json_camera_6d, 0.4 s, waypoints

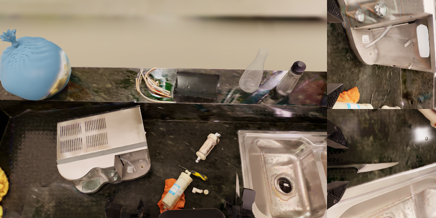R 334 431 1207, 13 -1 99, 97 19 -12, 62. L -145 374 1133, 18 -42 89, 98 16 -13, 103. Camera 1298, -2 -49 -87
{"right": {"position": [0.334, 0.431, 1.207], "rotation": [0.185, -0.982, -0.038, 0.974, 0.188, -0.124], "gripper": 0.062}, "left": {"position": [-0.145, 0.374, 1.133], "rotation": [0.088, -0.894, -0.440, 0.979, 0.158, -0.126], "gripper": 0.103}}

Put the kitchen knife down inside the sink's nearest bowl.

{"right": {"position": [0.334, 0.434, 1.212], "rotation": [0.190, -0.981, -0.025, 0.973, 0.192, -0.126], "gripper": 0.061}, "left": {"position": [-0.145, 0.374, 1.133], "rotation": [0.088, -0.894, -0.440, 0.979, 0.158, -0.126], "gripper": 0.103}}
